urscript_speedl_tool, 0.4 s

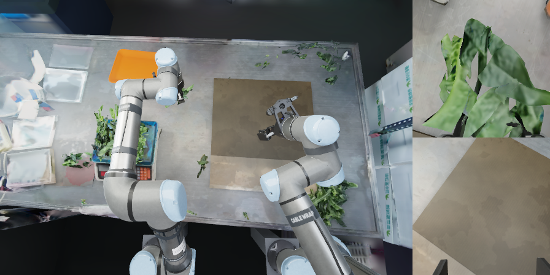R 207 802 249, -19 93 32, 87 0 50, 87. L -181 953 465, 0 100 0, -28 0 96, 53. Camera 1137, -5 97 25, 100 5 0

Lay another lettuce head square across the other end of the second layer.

speedl(in_tool([0.000, 0.000, 0.000, 0.00, 0.00, 0.00]), a=5) # right
rq_move(1) # right
speedl(in_tool([0.271, 0.001, -0.093, 0.01, 0.00, 0.30]), a=5) # left
rq_move(99) # left
